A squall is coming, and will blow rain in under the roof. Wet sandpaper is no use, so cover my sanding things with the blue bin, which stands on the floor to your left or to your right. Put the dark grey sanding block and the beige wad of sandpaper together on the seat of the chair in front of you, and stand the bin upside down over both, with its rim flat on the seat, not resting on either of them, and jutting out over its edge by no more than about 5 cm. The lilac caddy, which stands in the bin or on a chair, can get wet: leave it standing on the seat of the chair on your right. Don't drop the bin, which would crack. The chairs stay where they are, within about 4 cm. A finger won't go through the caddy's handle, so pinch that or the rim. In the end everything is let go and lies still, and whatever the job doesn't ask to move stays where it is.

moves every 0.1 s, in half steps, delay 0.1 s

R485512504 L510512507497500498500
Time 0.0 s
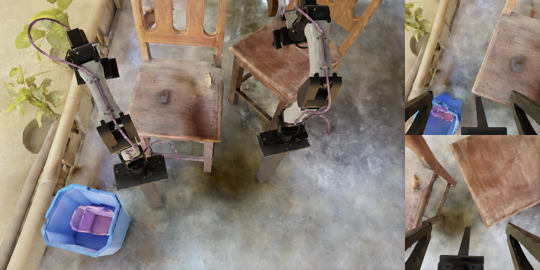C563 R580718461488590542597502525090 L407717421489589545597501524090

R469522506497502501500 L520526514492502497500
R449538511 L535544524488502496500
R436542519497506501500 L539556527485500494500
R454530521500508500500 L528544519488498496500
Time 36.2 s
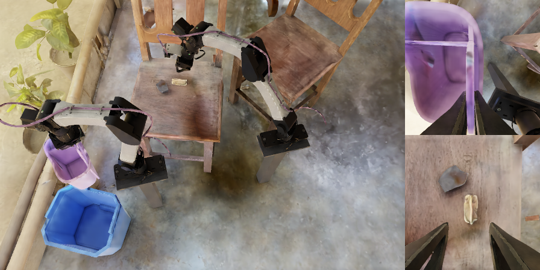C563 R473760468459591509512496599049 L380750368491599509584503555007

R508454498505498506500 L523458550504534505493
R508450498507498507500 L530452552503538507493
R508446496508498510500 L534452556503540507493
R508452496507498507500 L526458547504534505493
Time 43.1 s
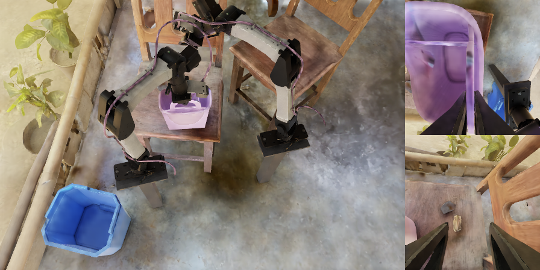C563 R478713464432567531519475595049 L483738404513599501508499400007

L501514503
L501512503
L501510503
L501516503
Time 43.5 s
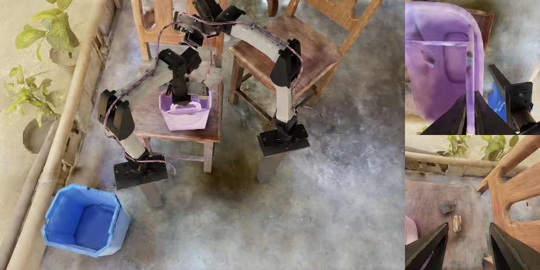C563 R478713464432567531519475595049 L483740404513599501508499400007

L501516503
L501516506
L503516507
L503516507
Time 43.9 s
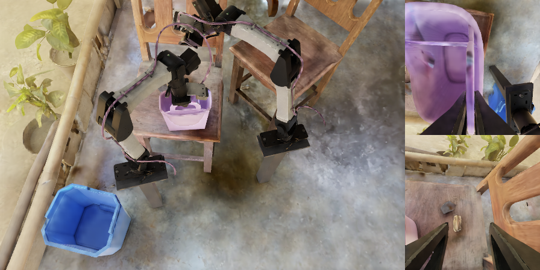C563 R478713464432567531519475595049 L483741404514599501508500400007

L501516506
L501516506
L500514507
L500514507
L500514507
L500514507
L500514507
L498514506
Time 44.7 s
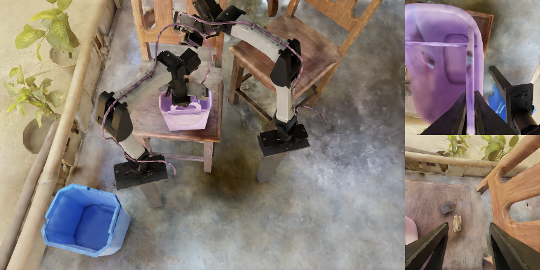C563 R478713464432567531519475595049 L483741404515599502508500400007

L498514506
L498514506
L498514506
L498514506501500503535
L498514506501500503535
L497510505501500503525
L493502503
L493500500
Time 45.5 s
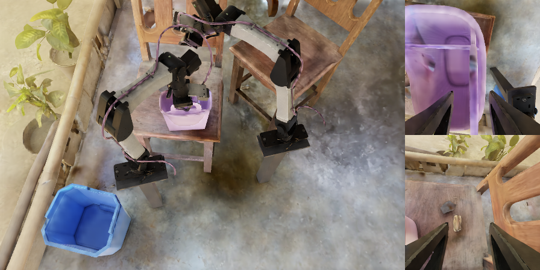C563 R478713464432567531518475595049 L484743405516599502507501400041

L494500498
R501500496498498499500 L492478497500498500500
R501502491 L491456496501498498500
R500502486498498496500 L491428499506498495500
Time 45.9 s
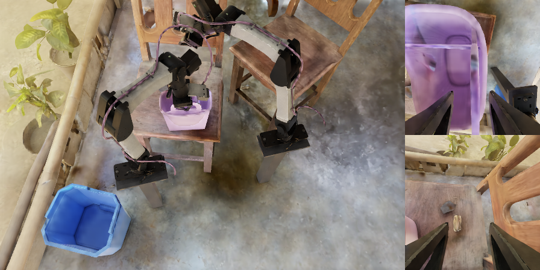C563 R478714464432567531518475595049 L484742405515599503507502400041

R503502482 L491408499508498491500
R504502481496498495500 L482406495507492490500
R503500478496498495500 L471408489506486492500
R503500478497498493500 L454438485499472494500
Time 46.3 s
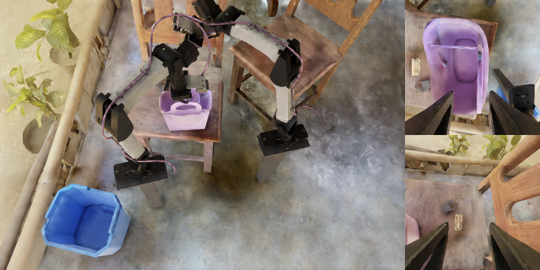C563 R478714463433568530518476595049 L484730406519598508509506401041

R503496478 L442462482493460495500
R503494478498498496500 L433488480491448496500
R502492480 L434502479488444496500
R503490478498498496500 L436514477486444495500
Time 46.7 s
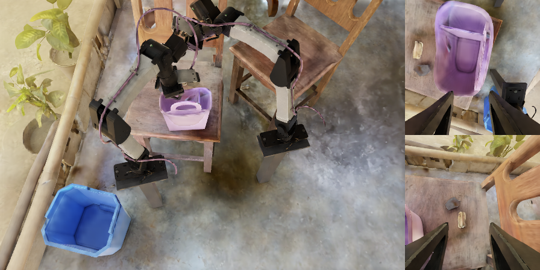C563 R478716461435571528516477596049 L475726406518598509527504404041

R504490473499498494500 L439518479486442495500
R506490470499498494500 L439520479488442496500
R505486472499498494500 L442522479488442496500
R507484473 L443522480489444495500
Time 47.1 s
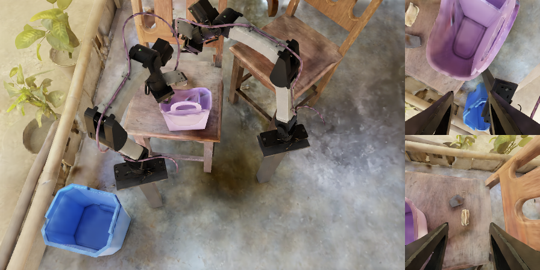C563 R478717458437573525513478597049 L464730404515599507553498415041

R507482473498500496500 L443524480491444496500
R508482471 L443526480491444496500
R509480470498500496500 L445528481492444497500
R509480470499500497500 L444528483491444499500
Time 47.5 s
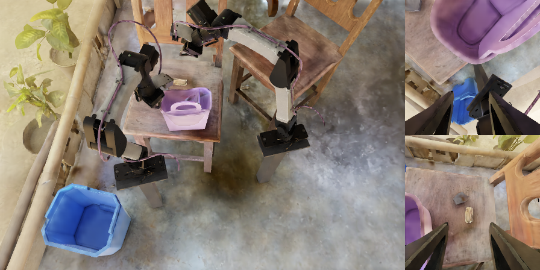C563 R478718454439576523511479597049 L453736401512599504574494433041

R509478470501500496500 L444530483493444500500
R510478468499500497500 L444530483494444501500
R511476466498500496500 L442532482496444502500
R511476466498498496500 L440532481497446505505
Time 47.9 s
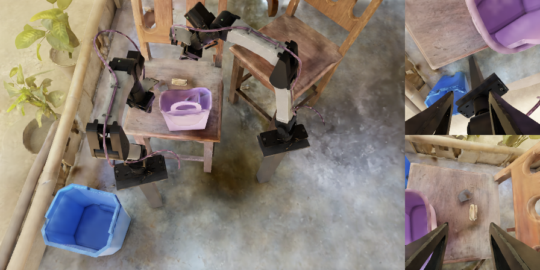C563 R478720450442578521509480598049 L443742398510600501590492458041

R512474465498498496500 L438534481495446507505
R511476464498498496500 L437536483494446508500
R511480464499500494500 L437536483496446509500
R512480465499500494500 L437536483496446509500
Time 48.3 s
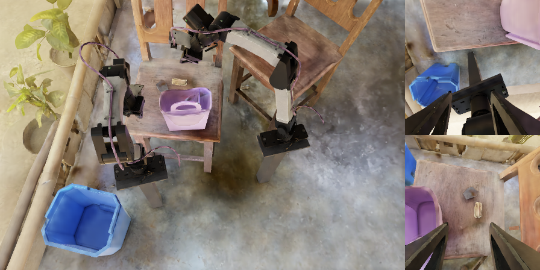C563 R479720446444581519507482598049 L433749395507600498599493485045

R512480465498500496500 L436536480496446512500
R513480468498500496500 L433536480496446512500
R514480466498500496500 L434536479495446514500
R513478468498500496500 L438534481496450512500
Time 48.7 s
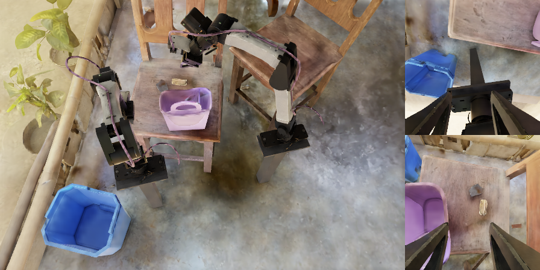C563 R479721441447583517505483599049 L423755391504600495599497513045

R512478469 L444532483496456512500
R513476475499500497500 L451528486495462511500
R513478482 L469516493499474509500
R511476484 L475512495499478509505
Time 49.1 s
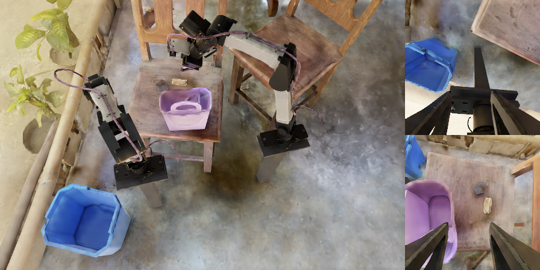C563 R480721438449585515503485599049 L414761388501600493594502534045

R510478485 L476512493498480506505
R509478484500500500500 L476512488497480505500
R510478485 L479512488497480505500
R510478485 L482510490497482505500
